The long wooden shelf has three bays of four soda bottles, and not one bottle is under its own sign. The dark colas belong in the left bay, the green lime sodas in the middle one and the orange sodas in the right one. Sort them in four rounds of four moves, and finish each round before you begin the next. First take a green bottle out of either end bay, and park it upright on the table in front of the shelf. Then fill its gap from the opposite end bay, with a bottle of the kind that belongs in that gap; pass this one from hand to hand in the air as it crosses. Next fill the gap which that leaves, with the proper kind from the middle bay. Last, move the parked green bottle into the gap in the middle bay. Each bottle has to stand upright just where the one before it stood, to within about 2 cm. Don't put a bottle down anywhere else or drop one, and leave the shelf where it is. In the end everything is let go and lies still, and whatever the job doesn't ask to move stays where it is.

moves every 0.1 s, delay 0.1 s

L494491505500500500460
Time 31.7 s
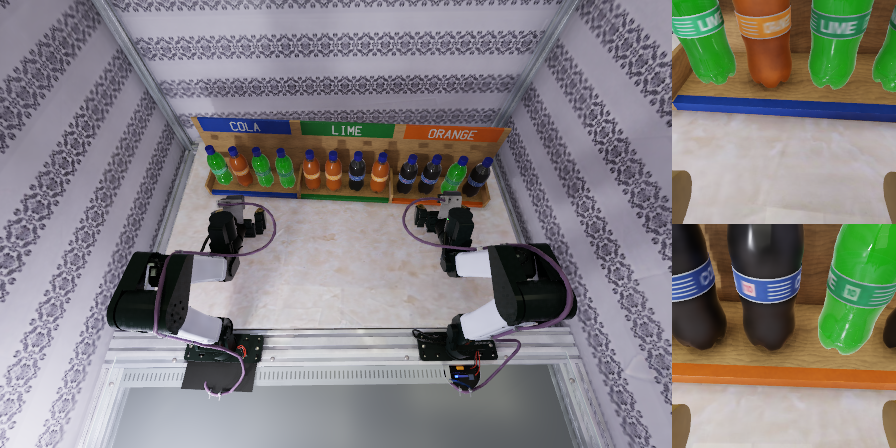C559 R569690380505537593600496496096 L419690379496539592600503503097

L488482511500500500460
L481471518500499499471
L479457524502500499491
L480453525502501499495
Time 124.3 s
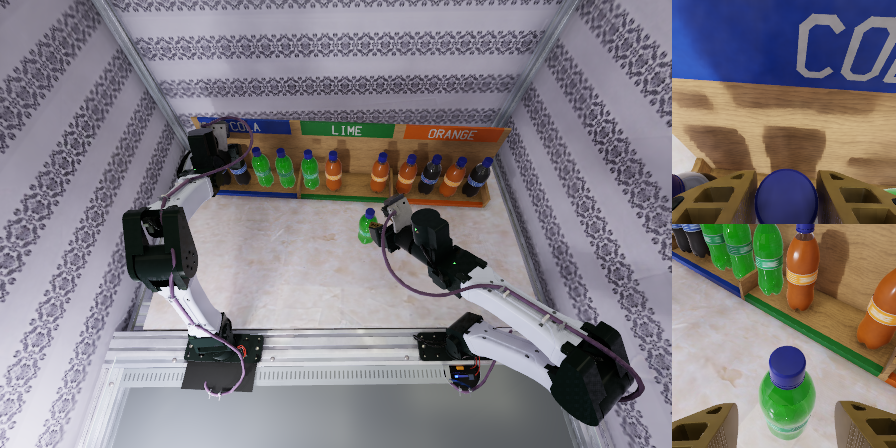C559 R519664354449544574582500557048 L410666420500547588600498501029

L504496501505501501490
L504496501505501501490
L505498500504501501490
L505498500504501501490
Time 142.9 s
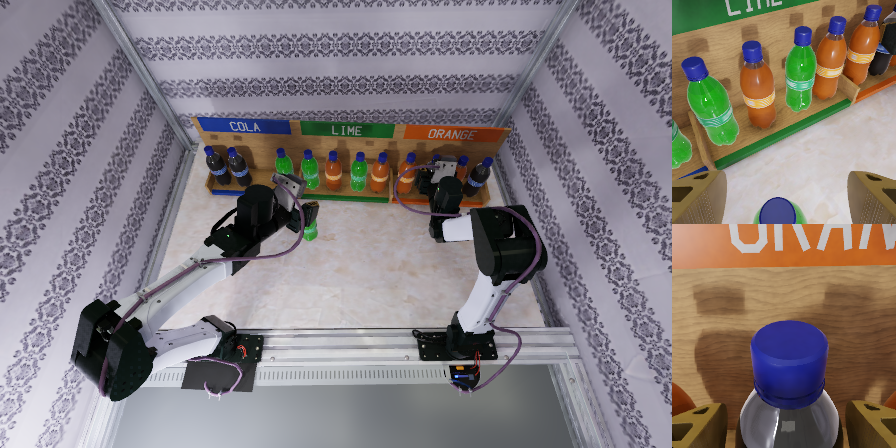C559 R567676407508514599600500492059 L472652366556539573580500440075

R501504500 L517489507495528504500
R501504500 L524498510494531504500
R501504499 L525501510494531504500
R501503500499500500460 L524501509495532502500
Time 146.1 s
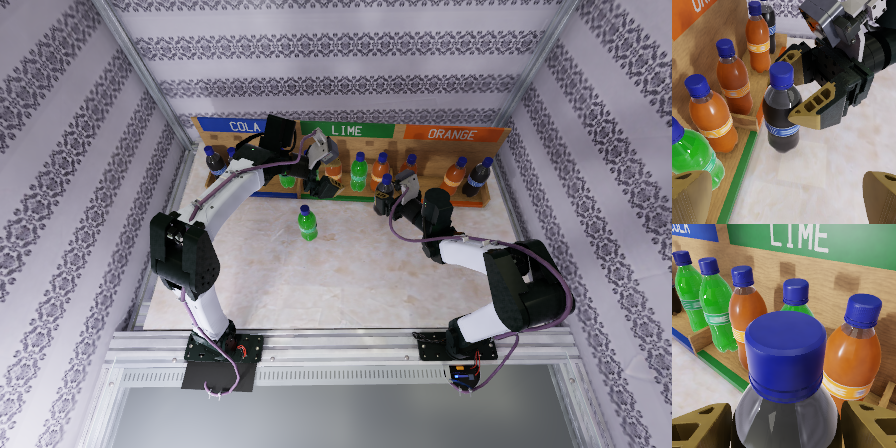C559 R522669382438519576577502563054 L496648376590544509511497401076

R462472487508468503490
R466473487508469503490
R470474488508470503490
R480476490508478503490
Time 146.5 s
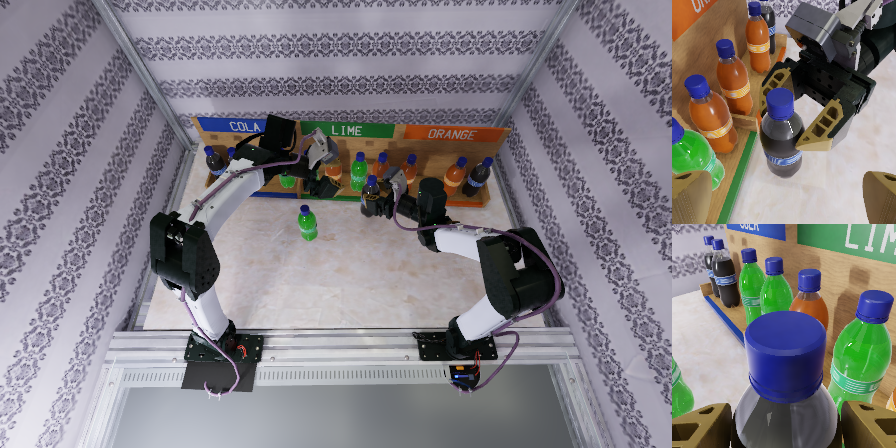C559 R512668381419519556558503582054 L496648376590544509511497401076

R483477489507479503490
R485478489507480503490
R486477492507483503490
R487478492507484503490
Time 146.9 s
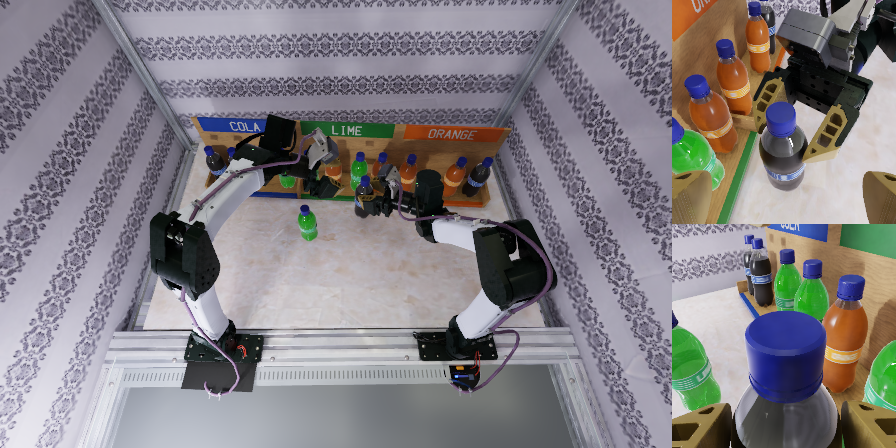C559 R508668380412519543545504589054 L496648376590544509511497401076

R487479491506484503490
R489480492506485503490
R489480492506486503490
R489481491506486503490
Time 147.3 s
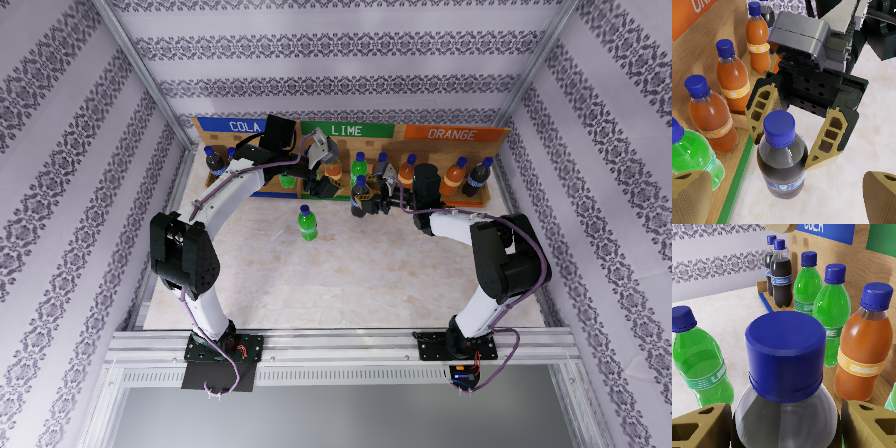C559 R506667379408519533535505594054 L496648376590544509511497401076

R491481492506488503490
R493481493506490504490
R495481493506492504490
R495481493506493504490
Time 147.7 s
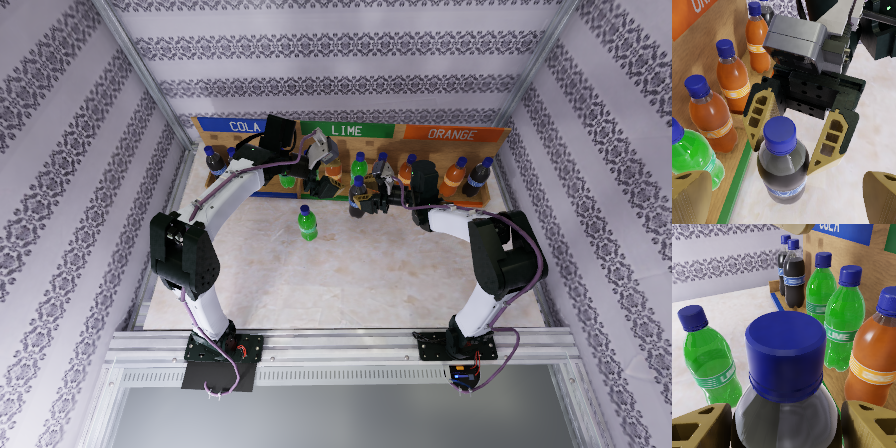C559 R505667379406519529531506595054 L496648376590544509511497401076

R496480495506494503490
R496480495506495503490
R497481496506496503490
R498486496505497502490
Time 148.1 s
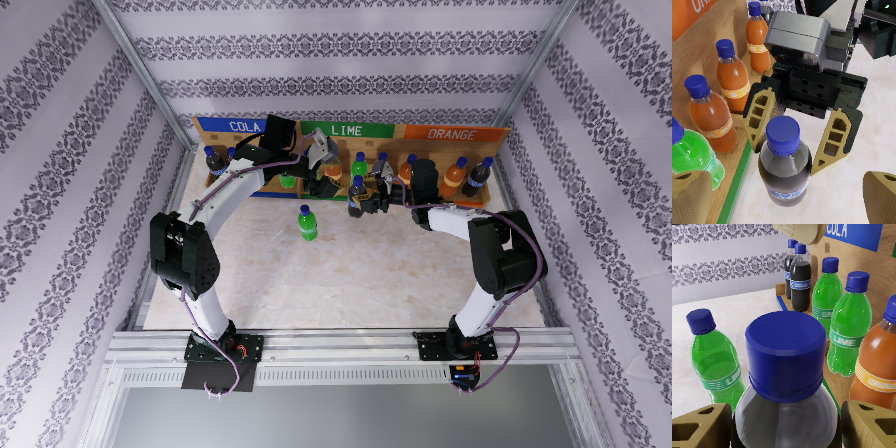C559 R504666378405517526527505596054 L496648376590544509511497401076

R499488497504498502490
R499488499504499502490
R500489500504500501490
R500490500504501501490
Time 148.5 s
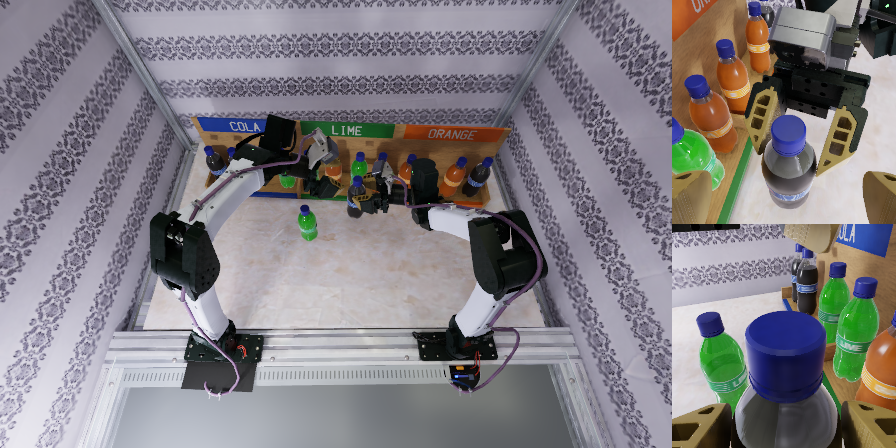C559 R503665377404516524525504597054 L496648376590544509511497401076

R500492500503501501490
R500493500
R500498500
hold
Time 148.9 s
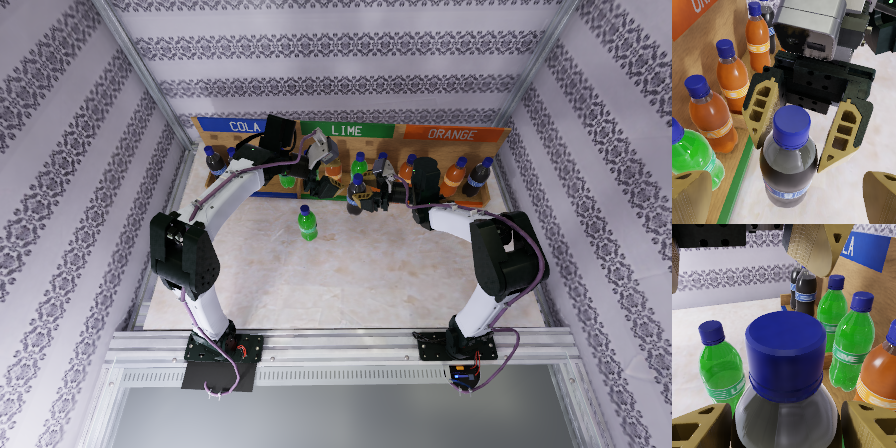C559 R503662378404514525525500597054 L496648376590544509511497401076

R500503500
R500504500
R500504500
R500503500
R501503501
R501503501
R501503501
R500503500
R500503500
R501503501 L513502502500498500500
R501503501 L527505504500497500500
R500503500 L536508505500497500500
